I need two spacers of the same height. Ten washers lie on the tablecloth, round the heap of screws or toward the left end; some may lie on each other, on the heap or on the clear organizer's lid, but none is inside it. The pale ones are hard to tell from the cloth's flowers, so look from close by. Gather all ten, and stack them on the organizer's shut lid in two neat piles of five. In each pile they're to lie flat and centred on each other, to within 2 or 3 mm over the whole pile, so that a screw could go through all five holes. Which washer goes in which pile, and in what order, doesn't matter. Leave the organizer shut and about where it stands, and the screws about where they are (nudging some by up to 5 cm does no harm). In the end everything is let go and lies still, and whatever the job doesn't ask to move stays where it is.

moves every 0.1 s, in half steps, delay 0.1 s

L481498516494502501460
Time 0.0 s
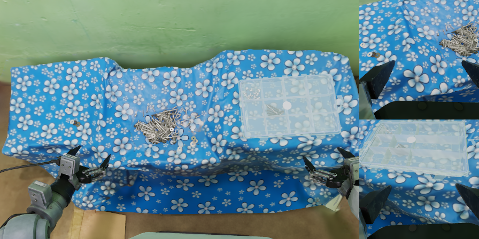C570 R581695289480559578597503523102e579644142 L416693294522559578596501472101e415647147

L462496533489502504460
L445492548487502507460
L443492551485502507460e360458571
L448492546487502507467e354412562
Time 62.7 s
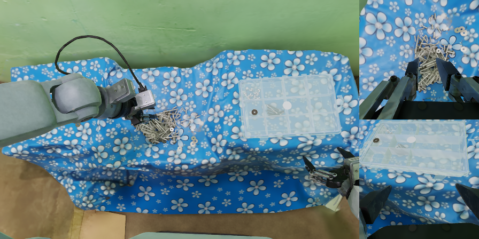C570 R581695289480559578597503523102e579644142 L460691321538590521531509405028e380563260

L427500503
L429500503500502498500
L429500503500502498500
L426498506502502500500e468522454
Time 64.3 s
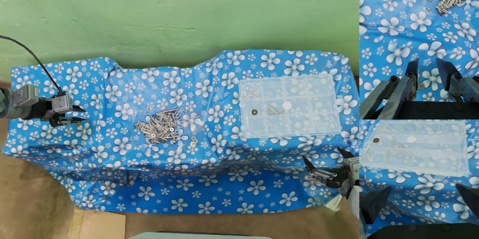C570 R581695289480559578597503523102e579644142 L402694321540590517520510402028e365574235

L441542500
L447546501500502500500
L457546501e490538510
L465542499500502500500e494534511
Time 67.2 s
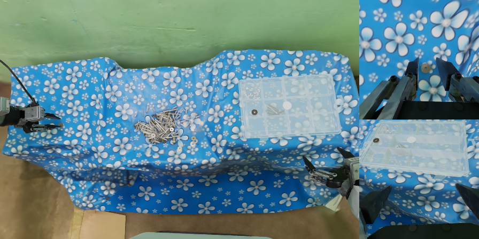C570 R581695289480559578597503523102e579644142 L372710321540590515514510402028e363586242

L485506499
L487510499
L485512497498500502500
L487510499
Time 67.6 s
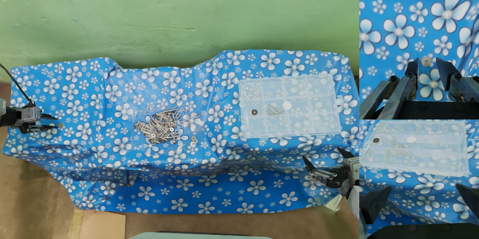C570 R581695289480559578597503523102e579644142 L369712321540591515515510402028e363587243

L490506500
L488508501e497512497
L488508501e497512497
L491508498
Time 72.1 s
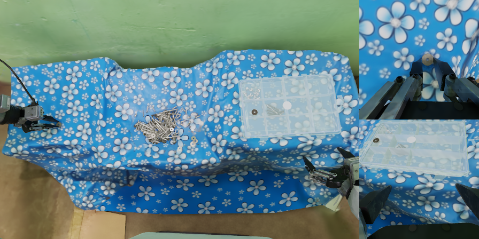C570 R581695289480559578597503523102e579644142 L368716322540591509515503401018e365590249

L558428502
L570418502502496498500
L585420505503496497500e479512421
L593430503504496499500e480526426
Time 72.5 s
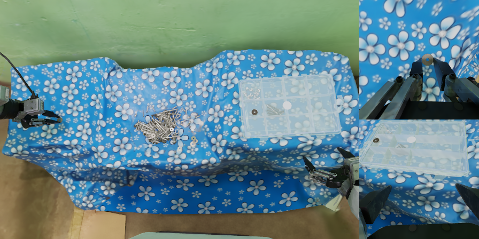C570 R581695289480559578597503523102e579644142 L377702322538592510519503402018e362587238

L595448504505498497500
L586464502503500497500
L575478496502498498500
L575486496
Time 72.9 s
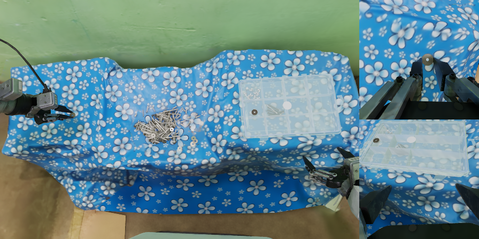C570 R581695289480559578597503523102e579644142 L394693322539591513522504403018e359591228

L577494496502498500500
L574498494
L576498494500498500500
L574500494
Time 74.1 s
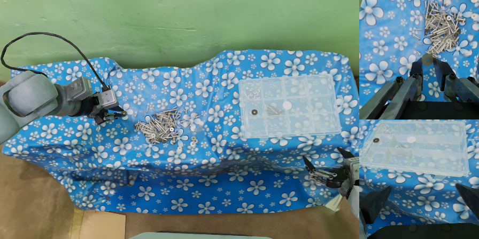C570 R581695289480559578597503523102e579644142 L438691321538591518531506405018e364581242

L574502491500498500500
L574502491
L574502493500498500500e536468556
L572502493e541464559
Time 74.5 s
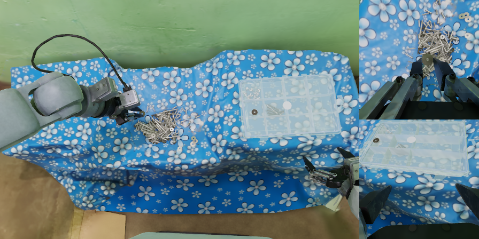C570 R581695289480559578597503523102e579644142 L453692321537591519533506406018e369578251

L570502491500500502500
L570502493500498500500
L574502493
L572502493500498500500e559468559
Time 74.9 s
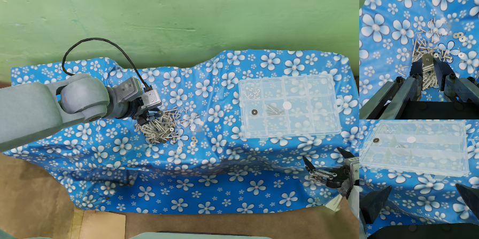C570 R581695289480559578597503523102e579644142 L467692321537591520536506407018e377573263

L572500493e568462559
L568502494500498502500
L571502495
L572502493500500500500e566482549
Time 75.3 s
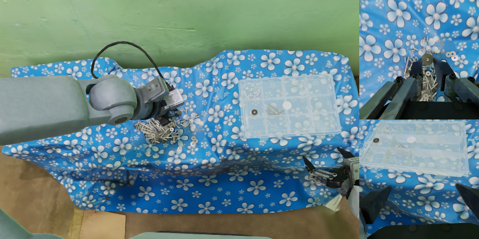C570 R581695289480559578597503523102e579644142 L482692320536591522539506408018e389568274

L573500495500498502500e573478548
L569500500502498502500
L571500499502498500500
L573500497e571492536
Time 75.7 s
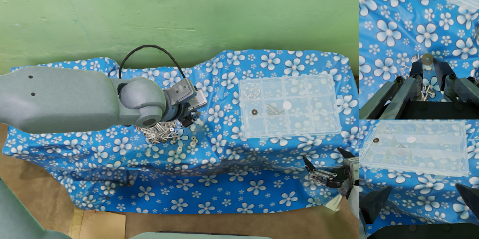C570 R581695289480559578597503523102e579644142 L496692319535591523541507409018e403566283

L573498497502498500500e575488533
L570500502502496500500
L573500499
L573500499502498500500
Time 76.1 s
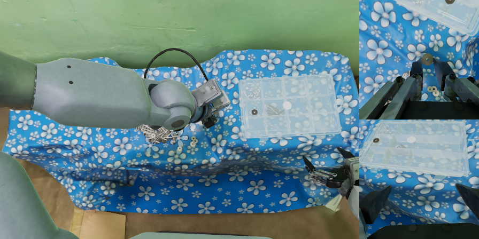C570 R581695289480559578597503523102e579644142 L511692318534591524543507410018e416565290

L571502499502496500500
L563506499
L553506501
L541504501500498500500
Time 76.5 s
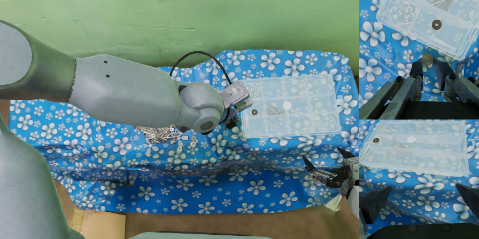C570 R581695289480559578597503523102e579644142 L524693318534591525545508411018e428568295

L527502500e509524512
L521506502e501530514
L520510500
L518508500500498500500
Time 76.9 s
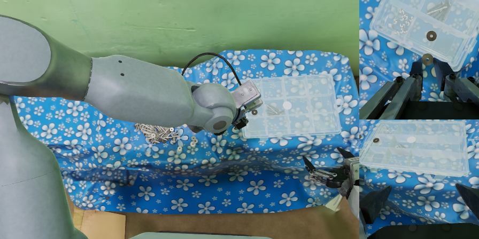C570 R581695289480559578597503523102e579644142 L530694318534591525546508411018e431572297

L516506499
L515504501e502522508
L512504499e496524509
L510506500
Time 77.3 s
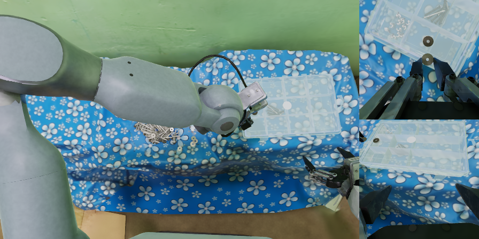C570 R581695289480559578597503523102e579644142 L532696318533591526547508412018e434575299

L510506500
L510504500
L506500501
Le495510503
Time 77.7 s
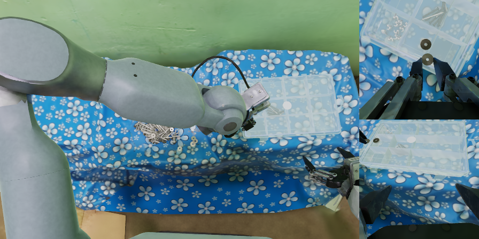C570 R581695289480559578597503523102e579644142 L534697318533591526547508412018e434577300

Le495510503
hold
hold
hold
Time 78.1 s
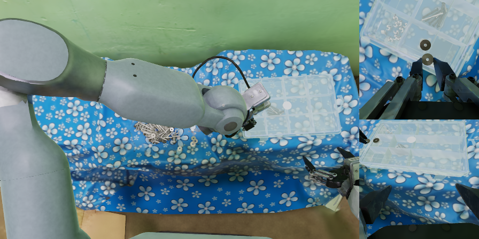C570 R581695289480559578597503523102e579644142 L534697318533591526547508412018e434578300

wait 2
L508500507502498500500
L515502511
L518502508
L514502507500500498500
L511502506e497518505
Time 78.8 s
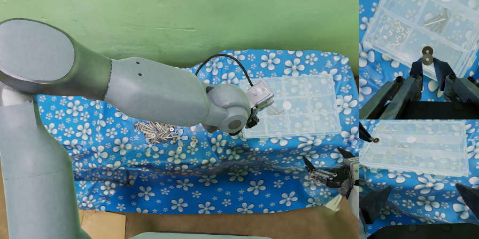C570 R581695289480559578597503523102e579644142 L537697320533590527547509412018e436579300

L511502504e499520504
L511502504
L509502506502500500500
L507502505
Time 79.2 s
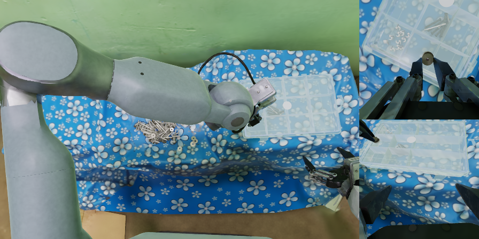C570 R581695289480559578597503523102e579644142 L539697321534590527547509412018e436581301

L504500501
hold
hold
hold
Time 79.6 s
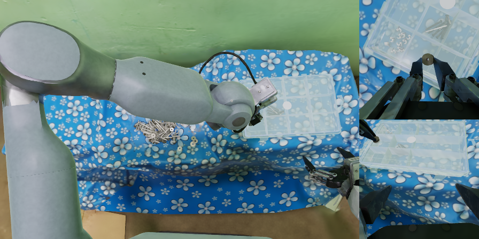C570 R581695289480559578597503523102e579644142 L539697322534590528547509412018e437581301

hold
hold
hold
hold
L502502498
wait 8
L500498500
hold
hold
hold
hold
hold
hold
L500500500498500498514
L500500500498500498505
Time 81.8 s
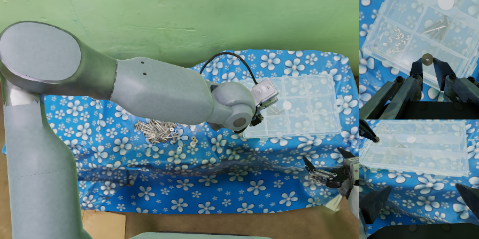C570 R581695289480559578597503523102e579644142 L540697321534590527547509412020e437581301

hold
hold
hold
hold
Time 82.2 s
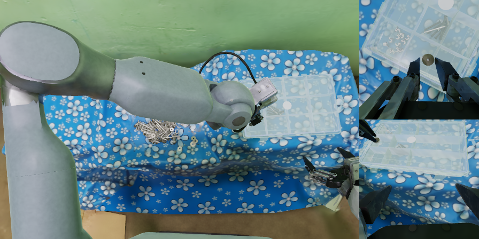C570 R581695289480559578597503523102e579644142 L540697322535590527547508412024e436581301

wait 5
L500490498
L499480496
L477476488
L453476481
L435488475498500500500
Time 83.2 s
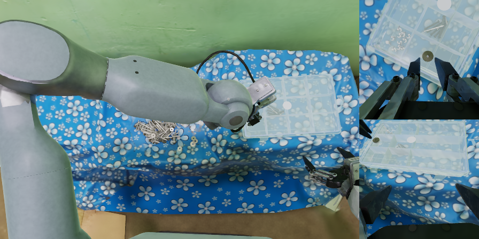C570 R581695289480559578597503523102e579644142 L537693320535590527548508412024e433579300

L433500471496500501500
L437506472
L439508472e461476480
L435512471496500501500e461472478
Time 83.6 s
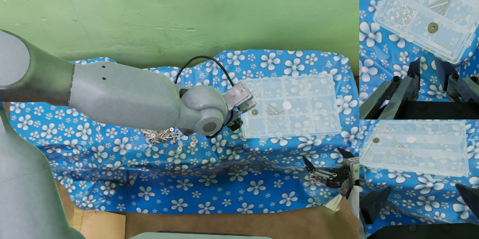C570 R581695289480559578597503523102e579644142 L524693316535590525548506412024e421576297

L433512473
L435512475
L435514471496502501500
L437514471e458484474
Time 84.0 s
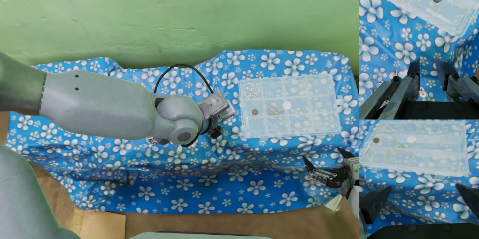C570 R581695289480559578597503523102e579644142 L511695311535591524548505412024e412573292

L435516475497498503500e464484473
L433520471
L437520472496500501500
L441528472
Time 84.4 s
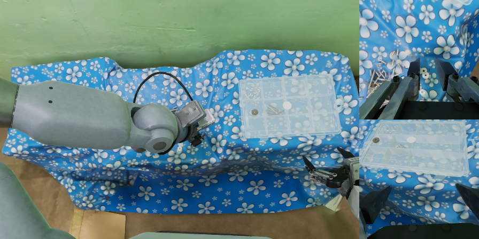C570 R581695289480559578597503523102e579644142 L498699306534592522548503412024e402573287

L442534476
L443536473496500501500
L449540474494500499500e474510485
L457542480e482512492
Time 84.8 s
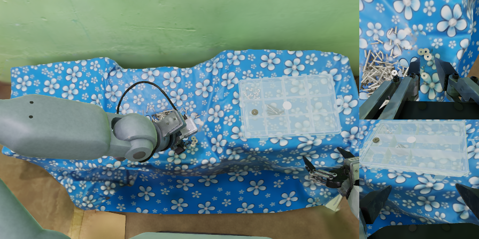C570 R581695289480559578597503523102e579644142 L487705302534592520547502412024e394575282

L462538484497498503500
L470530486
L484518493
L486516493
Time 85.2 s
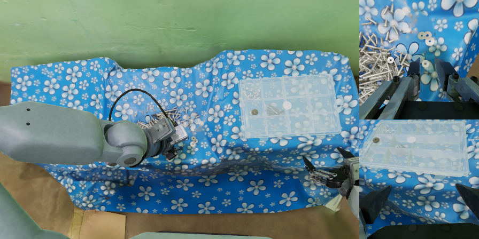C570 R581695289480559578597503523102e579644142 L480711299533592519547501412024e391577281

L489516494
L487518495498500498500
L489514496
L489512498
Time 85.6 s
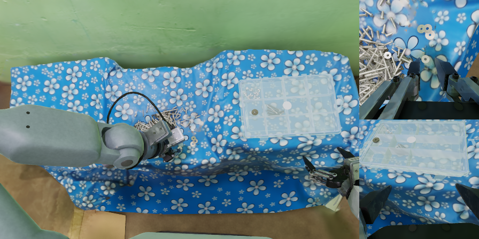C570 R581695289480559578597503523102e579644142 L478714298534592518547500412024e390579281

L493510495
L493510495
L493510495498498500500
L493508497
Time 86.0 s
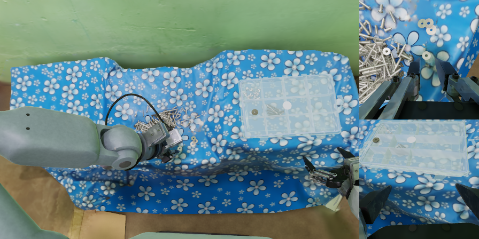C570 R581695289480559578597503523102e579644142 L477716297534592518547500412024e389580280

L496504499
hold
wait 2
L502504502495500497500
L505508503491500494500
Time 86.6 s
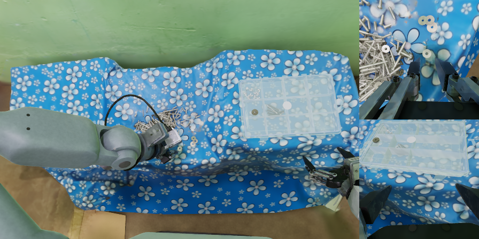C570 R581695289480559578597503523102e579644142 L476717297534593516547498412024e389580280

L504510509491500494500
L504508509493500495500
L504506509493500495500
L506508507491500494500
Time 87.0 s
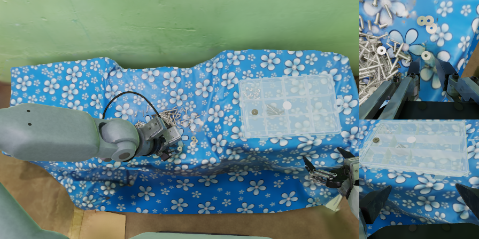C570 R581695289480559578597503523102e579644142 L477719297538592510547490412024e389581281

L506510509489500494500
L504508509491500496500
L502506508
L500506502
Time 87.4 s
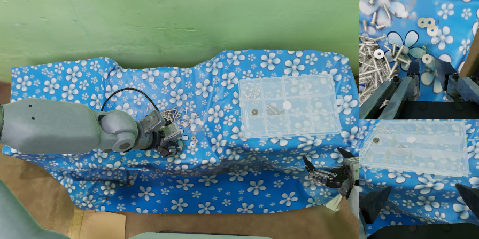C570 R581695289480559578597503523102e579644142 L478721298542591504546482413024e390583282

L502506498
L500500500
L500500500
hold
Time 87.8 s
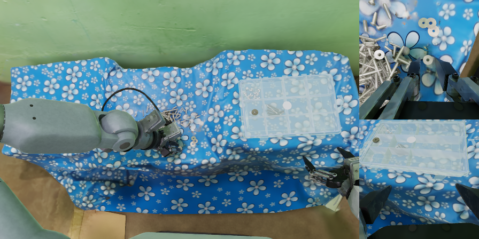C570 R581695289480559578597503523102e579644142 L478721299542591504546482413023e390583282

hold
L498504498
L497506497
L498506498500500500488
L497506497500500500488
L497504495498500500492
L499504494
